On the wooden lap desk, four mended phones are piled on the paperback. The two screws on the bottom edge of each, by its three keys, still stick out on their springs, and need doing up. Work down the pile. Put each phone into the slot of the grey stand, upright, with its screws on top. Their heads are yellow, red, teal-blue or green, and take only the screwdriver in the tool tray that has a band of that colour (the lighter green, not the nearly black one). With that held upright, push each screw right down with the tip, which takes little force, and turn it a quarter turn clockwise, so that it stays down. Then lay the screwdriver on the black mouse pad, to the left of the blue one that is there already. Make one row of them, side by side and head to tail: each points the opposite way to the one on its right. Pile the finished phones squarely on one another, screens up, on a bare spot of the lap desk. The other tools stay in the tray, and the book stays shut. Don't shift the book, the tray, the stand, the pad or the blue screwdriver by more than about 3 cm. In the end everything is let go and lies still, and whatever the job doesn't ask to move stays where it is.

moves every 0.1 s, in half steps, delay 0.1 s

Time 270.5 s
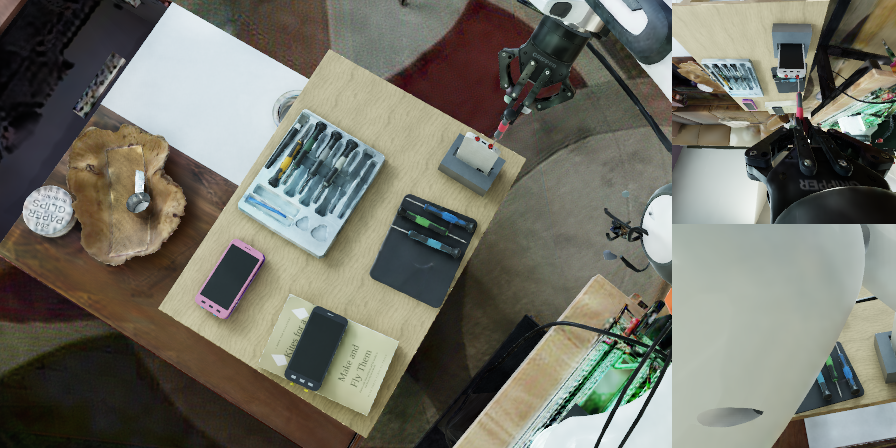C577 R567788361460570441583500444011e605694293

R497498498
R497496498
R498496499
hold
hold
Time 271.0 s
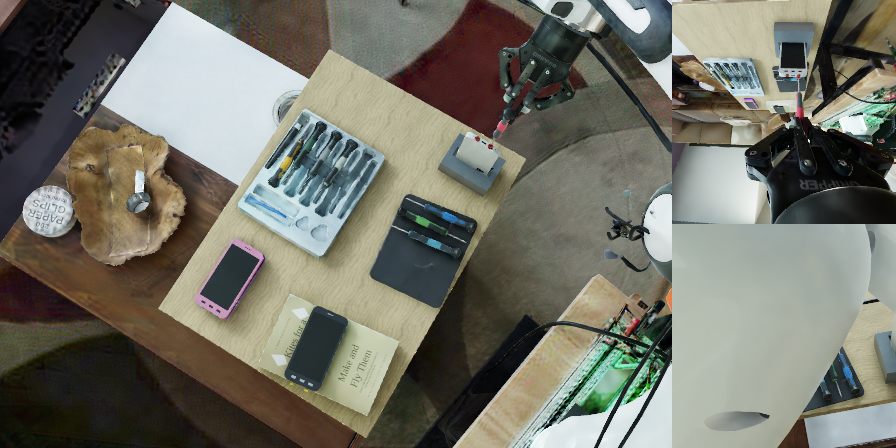C577 R567788361459569441582501443011e606694293

hold
hold
hold
hold
R501502498
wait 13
R502502501
R500504500
R500504500
R500504500
R502506501
R501506503
R501506503
R501506503
R501508503
R500508504
R500510504e512504500
R501510506e513506501
R501510506
R502512508
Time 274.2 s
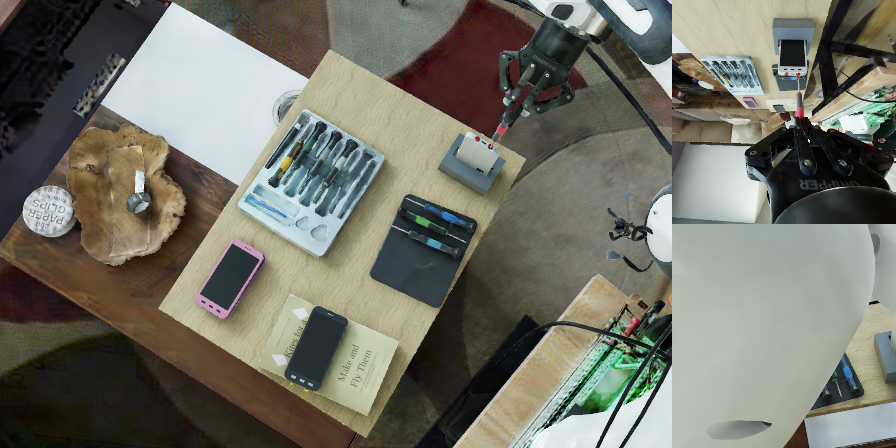C577 R567789360458568440582501443011e607694293

R501514510
R499514509
R499514509
R498512506
R500508504
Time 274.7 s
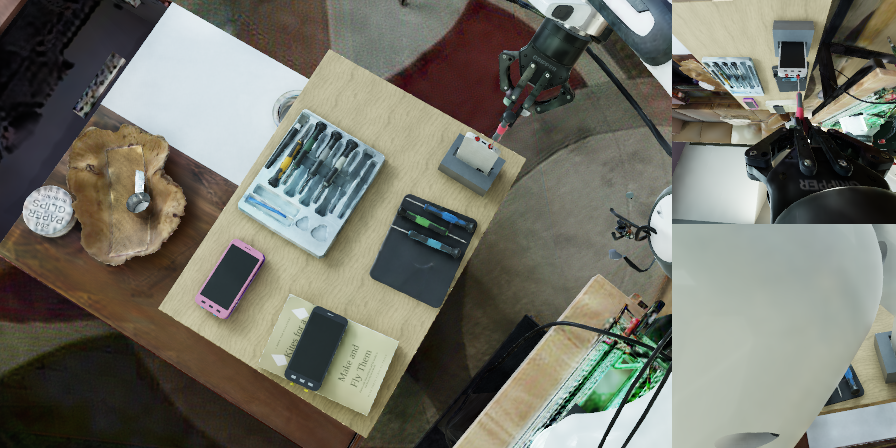C577 R567790360458569441582501443011e607695293

R501504506
R502502504
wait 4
R499496502
R499492502
R501488503
R501486503
R502484504
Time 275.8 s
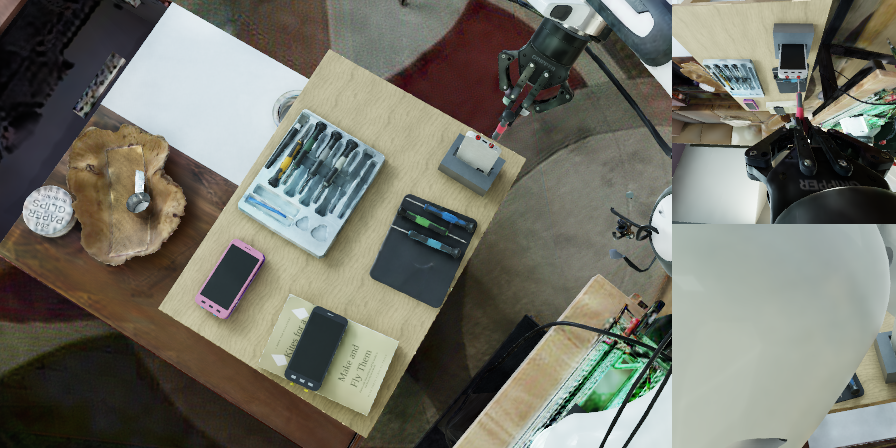C577 R567790361458570441582501443011e608695293

R502484504
R503486502
R503488499
R501490498
R500490496
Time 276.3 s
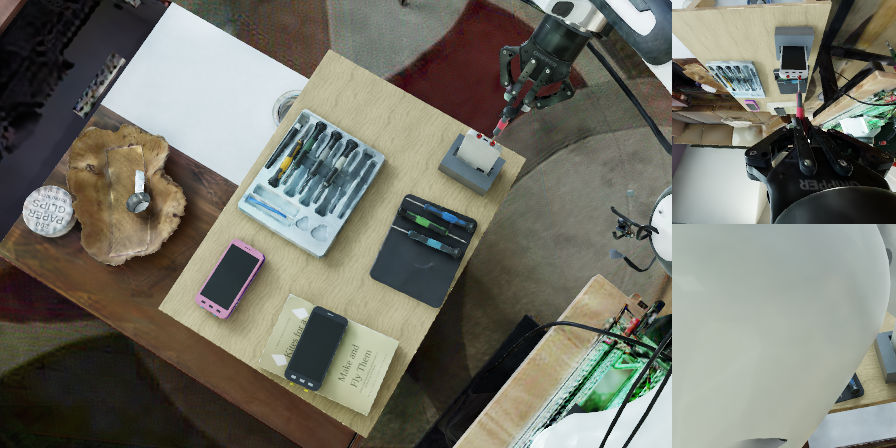C577 R567789362458570442582501442011e608695293

R500490496
R500490496
R500492496
R499494497
hold
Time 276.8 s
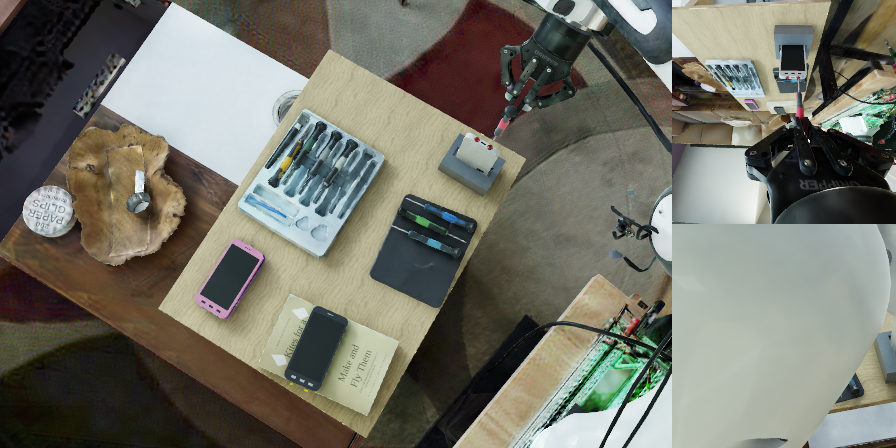C577 R568788362459570442582501443011e608695293

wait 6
R498500496
R497502493
R497502493
R497504493
R499504494
R499504494
R499504494
R499504494
R499504494
R499504494
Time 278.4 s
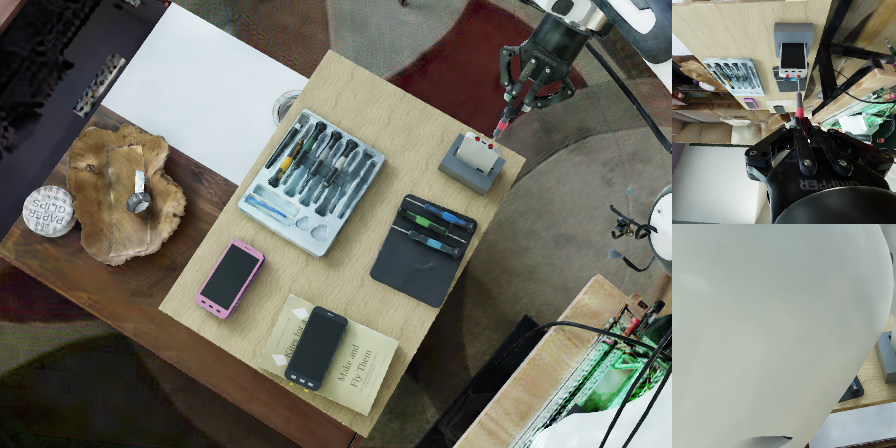C577 R567788361459569441582501443011e608695293

hold
hold
hold
hold
hold
hold
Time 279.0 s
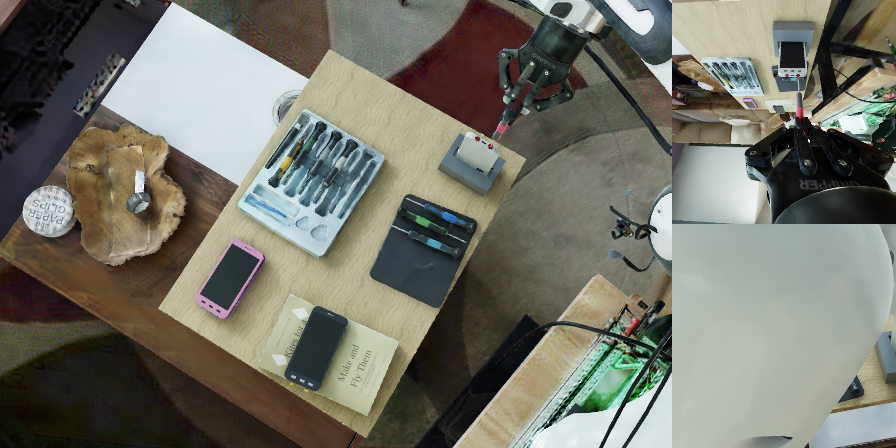C577 R567789361459569440582500443011e608695293

hold
hold
hold
hold
hold
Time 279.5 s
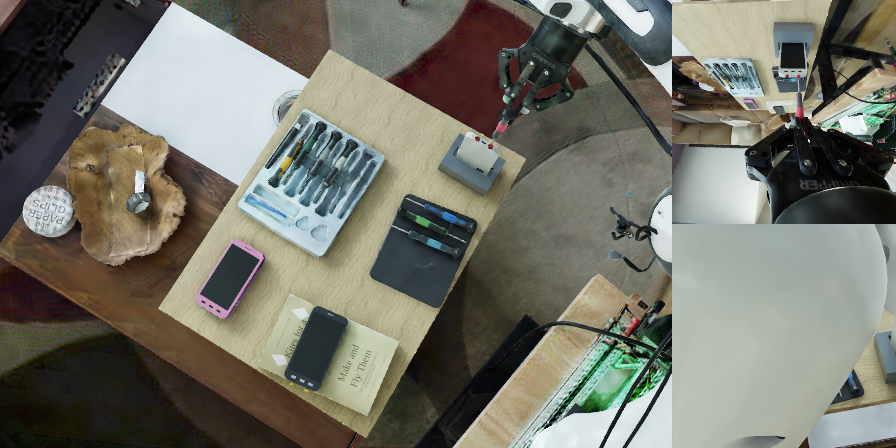C577 R567789361459570441582500443011e607695293

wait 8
R500502500
hold
hold
R500504500
R502504501
R502506501
R502506501
R500506500
R499506502
R499508502
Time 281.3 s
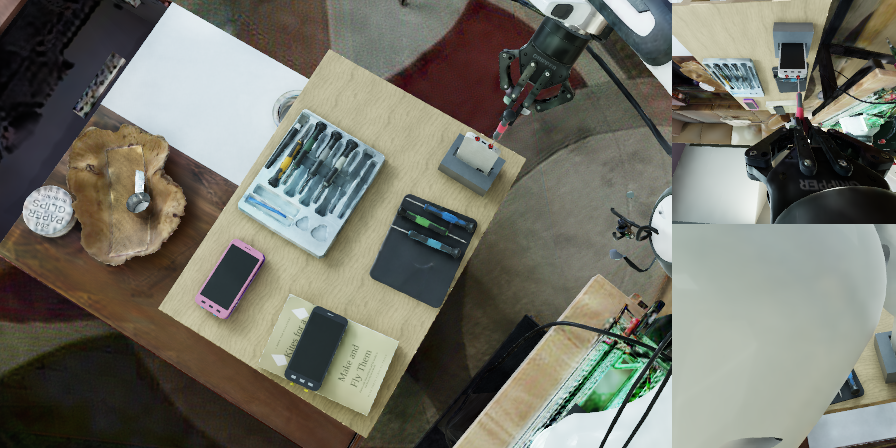C577 R567789361459569441582501443011e608695293

R499508502
R499506502
R501506503
R501504503
R501504503
R501504503
R501504503
R501504503
R501504503
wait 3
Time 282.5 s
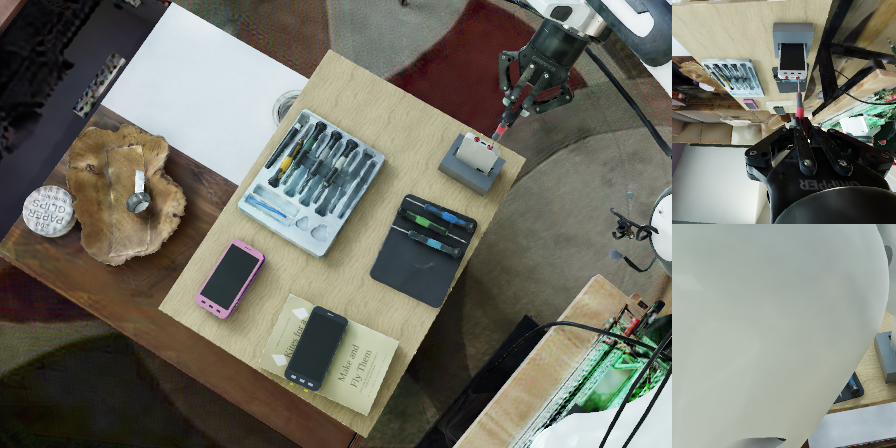C577 R567790361458569441582501443011e608695293

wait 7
R500502500
hold
R500504500
R500506500
R503508499
R504512498
R504510498501502498490
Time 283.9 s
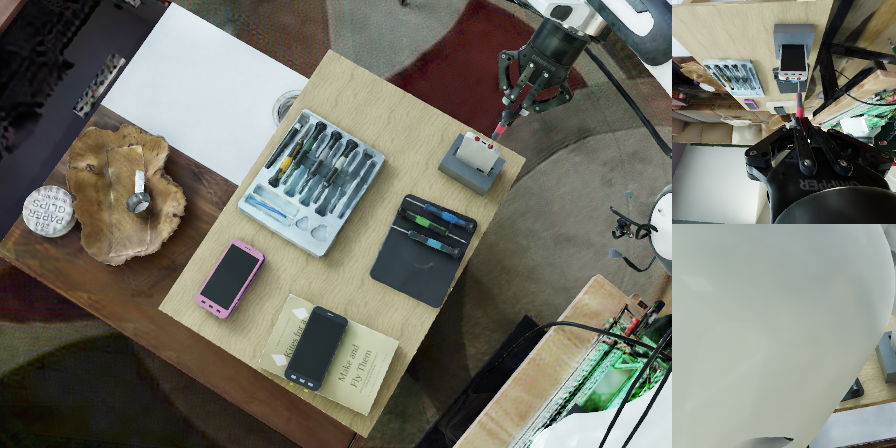C577 R567791361458569441582501443011e608696293

R504510498501506498490
R506508499501516498490
R504506498501524498490
R505506496501534498490
R503506492501540498490
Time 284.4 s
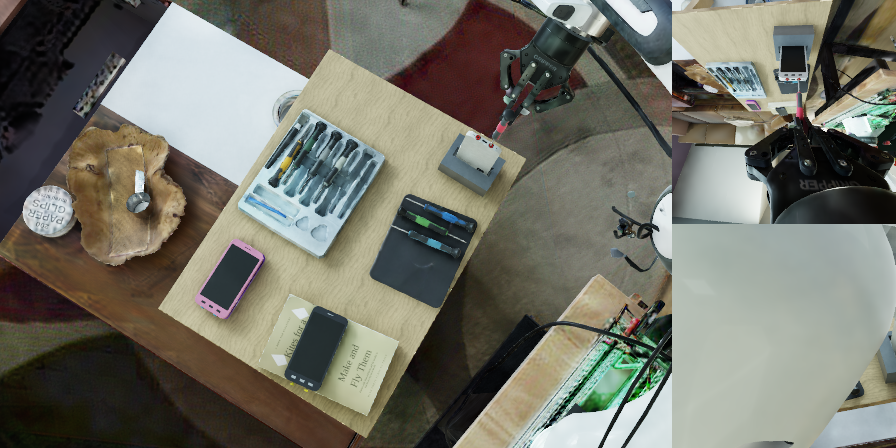C577 R568791362455569443579501439011e609695293

R500506488501542498490
R498508485500542496490
R497508482500542496490
R496506481500542496490
R496506481500544496490
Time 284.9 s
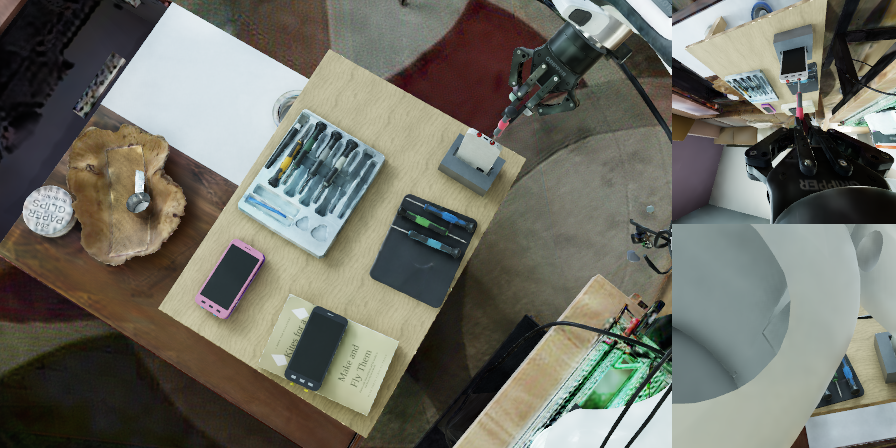C577 R568791363444569454564501424011e611690288

R497508479500544496490
R498508477500544496490
R501508477500542496490
R501508477499542494490
R502508475498542496490
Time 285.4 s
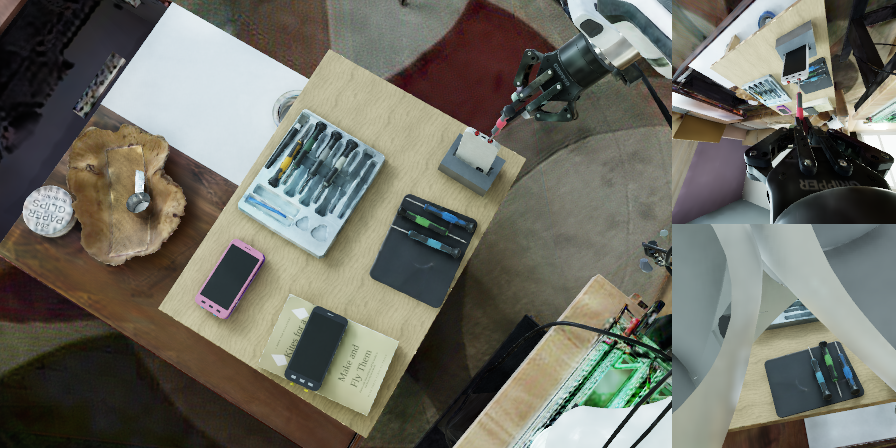C577 R568791363435569468546502411011e611683281

R502508475498544496490
R503510473498544496490
R503510473497544493490
R503510473497544493490
R503510473497542493490
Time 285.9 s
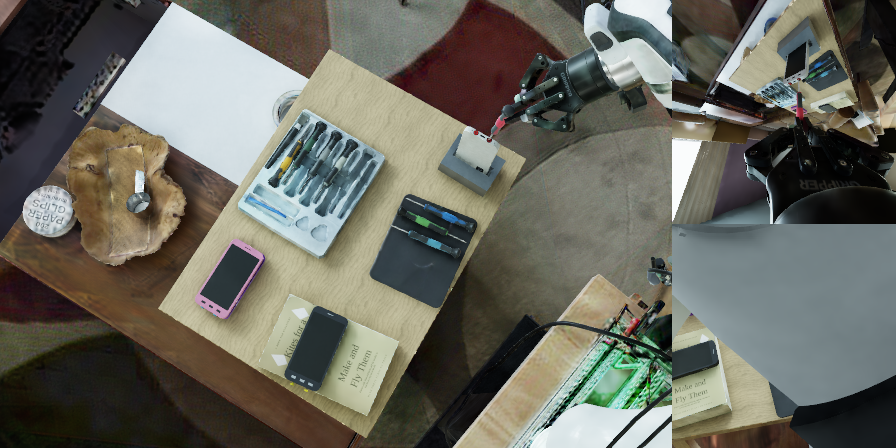C577 R568791363429568484524502403011e609678275

R504510472496542495490
R504510472496542495490
R504510472496544495490
R504510472496544495490
R505510470496544495490
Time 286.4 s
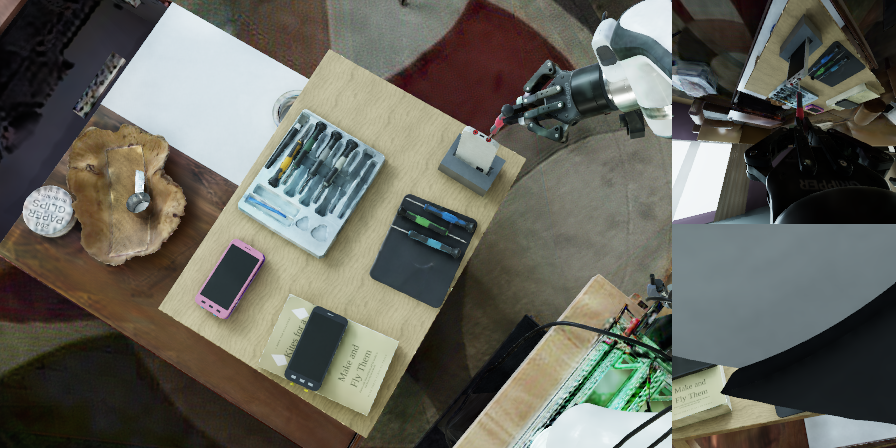C577 R567791363427568500502502400011e606673268

R505510470496542495490
R505510470496542495490
R505510470494542494490
R506510468494542494490
R508510469494542494490
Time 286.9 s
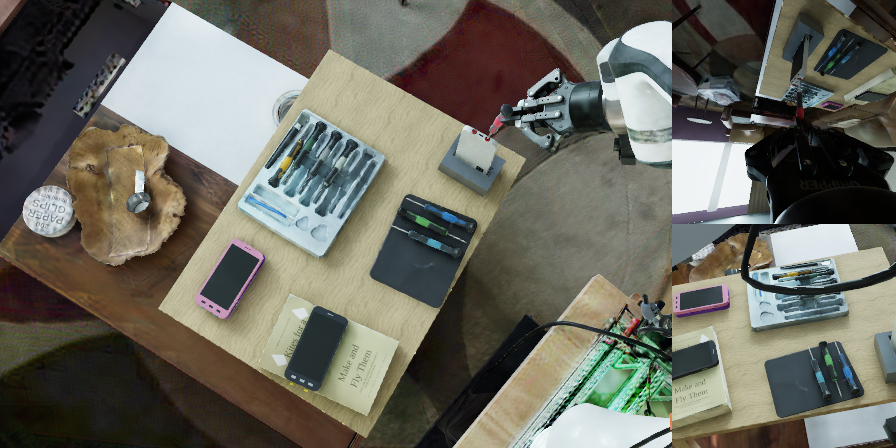C577 R567791363428568517479502402011e602669262

R509510468494542494490
R509510468493542496490
R507510467493542496490
R507510467493542496490
R507510467494542494490
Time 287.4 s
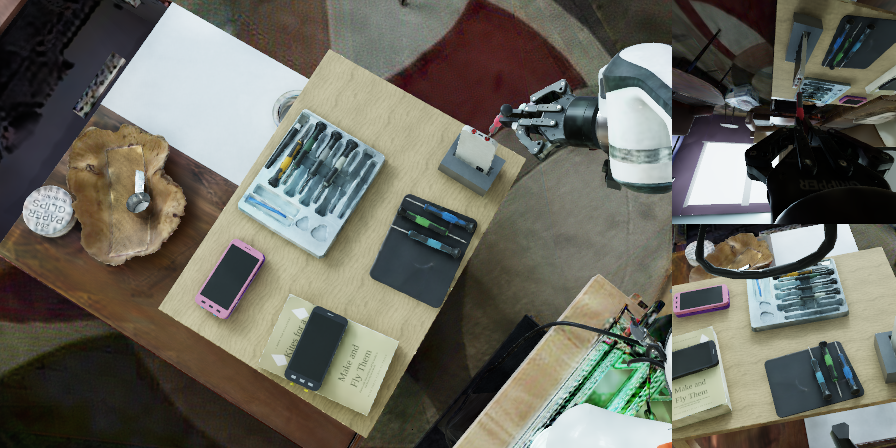C577 R567791362433567532458502409011e597666257

R507510467494540494490
R509510468494538494490
R510508466494532494490
R513508468494526494490
R513504468494518494490
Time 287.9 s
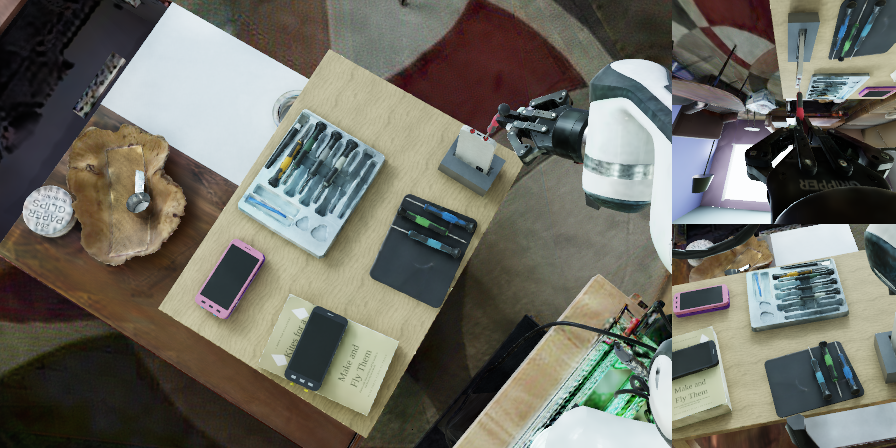C577 R566790362441568545440501420011e593665253

R514500471493514496490
R516494472493510496490
R516492472493510496490
R514492471495508497490
R513494468493508496490
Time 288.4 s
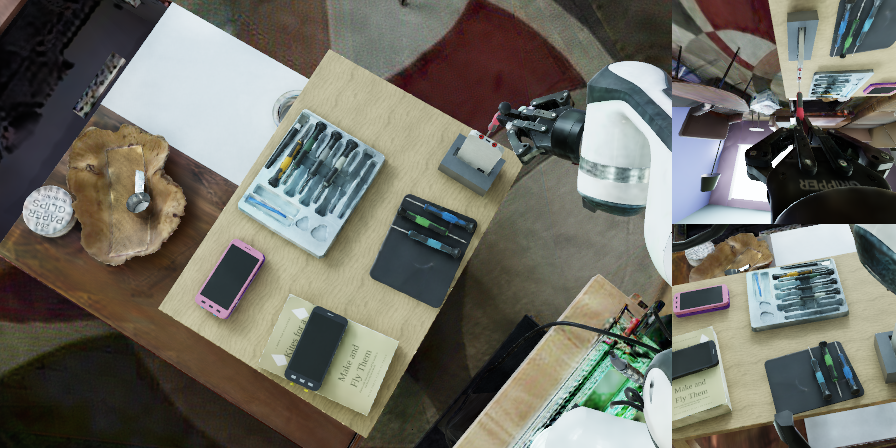C577 R566789362443568547437501422011e591664250

R513498468493506496490
R512502467493506496490
R512504467493506496490
R512506467493506496490
R512508470493506496490
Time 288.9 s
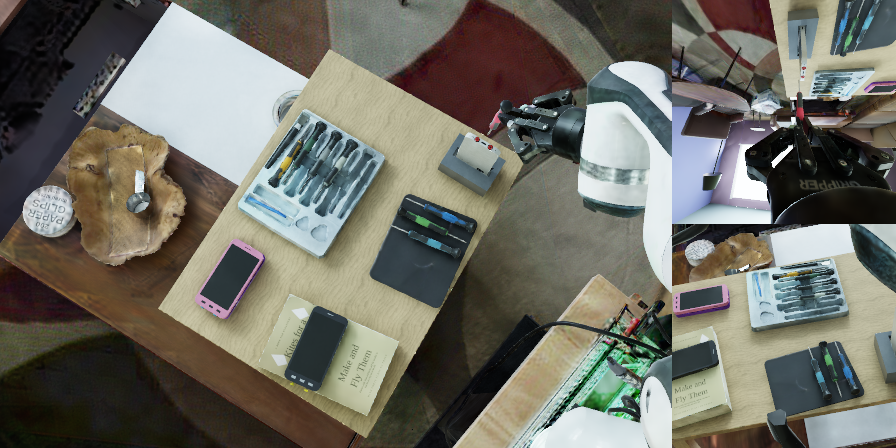C577 R566787362444568548436501423011e590664249

R512506474495504497490
R511502483
R508500491
R506500499
hold
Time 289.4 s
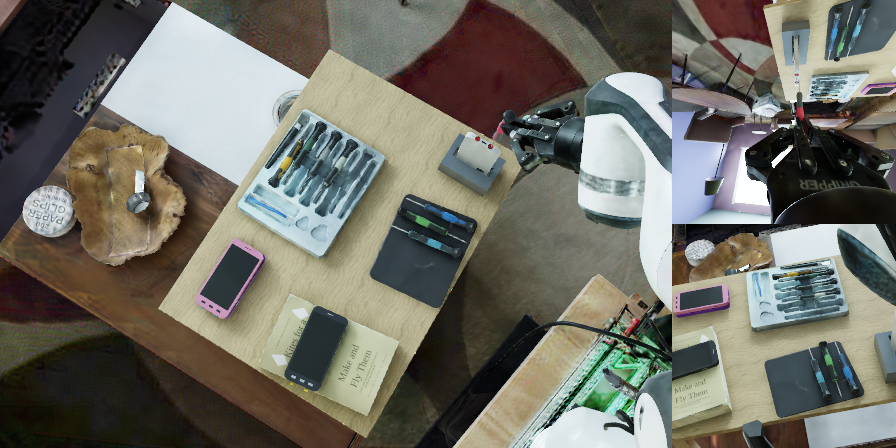C577 R567788358446570547435500424011e589663246

R502502504
R502504504
R501504503
R500502504
R498502503
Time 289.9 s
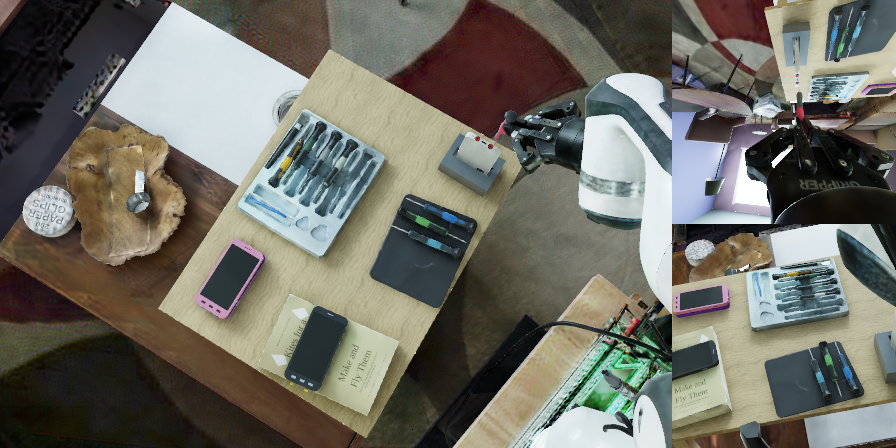C577 R568788358446570547434501424011e588663245

R498502503
R498502503
R498502503
R496500500494498494490
R494496498490498486490
R487498494482498476490
R482500491476498468490
R475506487472500463490
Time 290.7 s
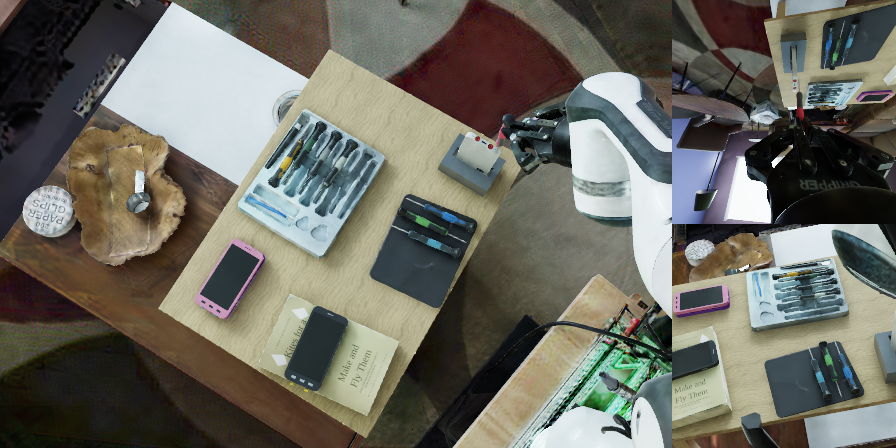C577 R567789357451577540437500423011e588663245

R473510483469500459490
R470514481470500457490
R472520480472500458490
R472526480472500458490
R474532481471500460490
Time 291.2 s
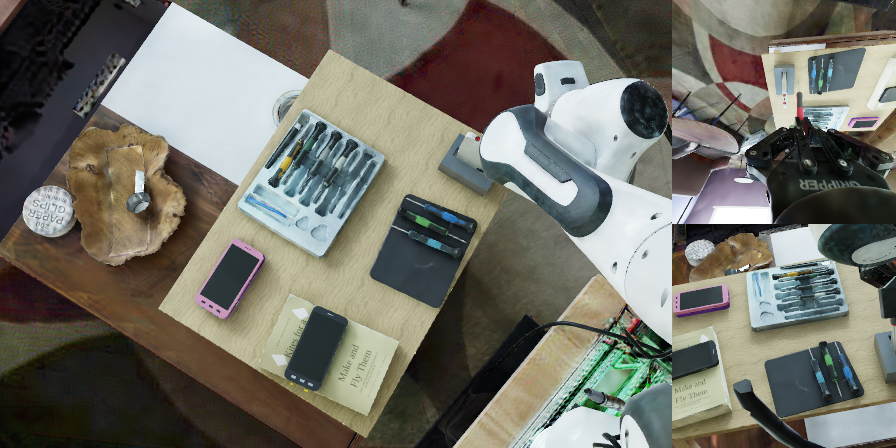C577 R563793352475595520440501420011e586663246

R472538480467500462490
R474540478464500463490
R471542479464500463490
R465544477465500461490
R457550475464500460490
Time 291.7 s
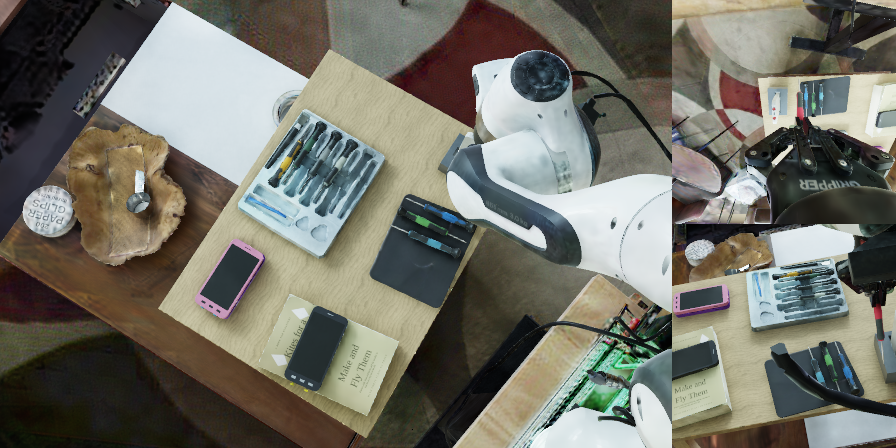C577 R559800347503600502443503418011e589666255

R455554474465498458490
R455562471466498457490
R453568470465498454490
R452576467467496455490
R449580468469496456490
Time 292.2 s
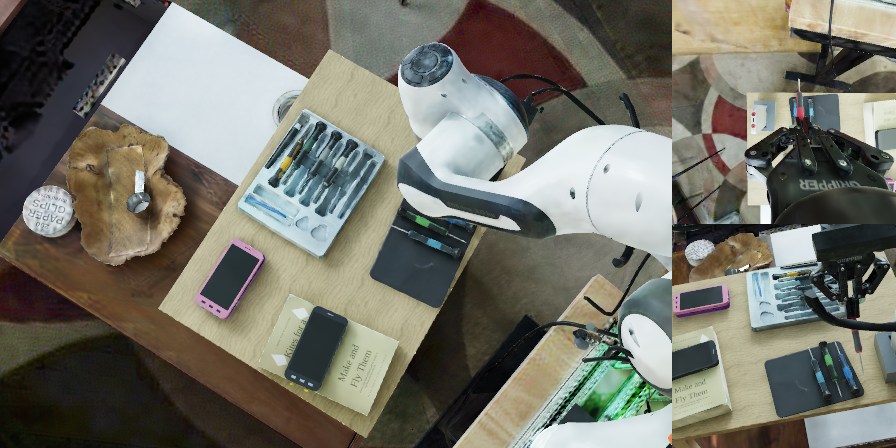C577 R551809340530594483447502415011e589675273

R460568474475498465490
R460568474478496467490
R461566472482496469490
R458568469482494469490
R466552476486496474490
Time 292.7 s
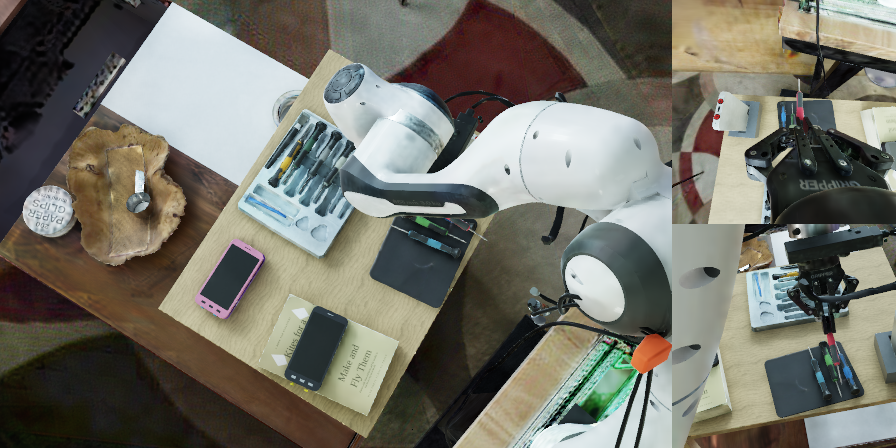C577 R543823333548583472450500413011e580690289

R464556475490496479490e430568529
R465558473492494483490e431564522
R463564469492494483490
R470546473494494484490
R472546477496494488490
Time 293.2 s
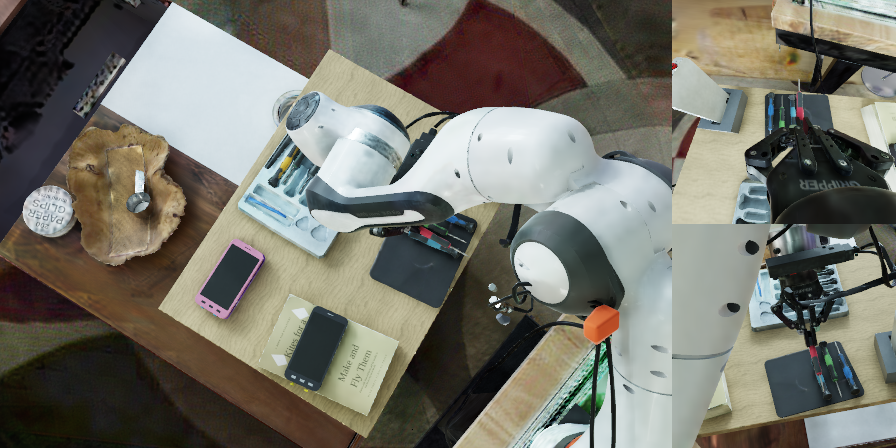C577 R536835327555577470454498411011e570702295

R477542480498496492490
R482540484502496494490
R488528490502498494490
R490528494
R491528499
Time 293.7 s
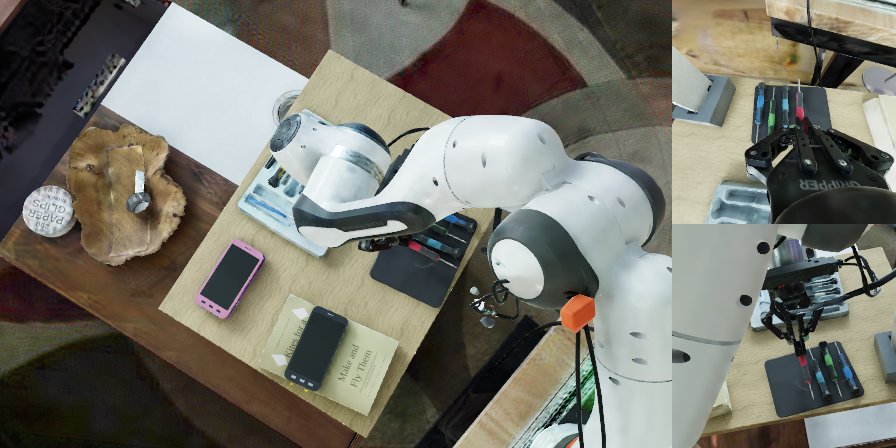C577 R532843324558576470456498410011e566708297

R493524500
R493526500
R493524500
R493520500
R493520500
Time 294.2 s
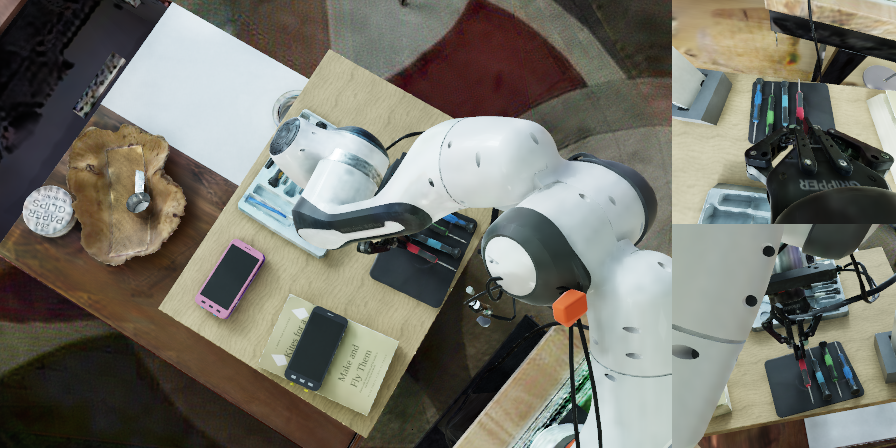C577 R532847324558576470455498410011e565711298

R496520500
R496520500
R496520500
R494514501
R493510500
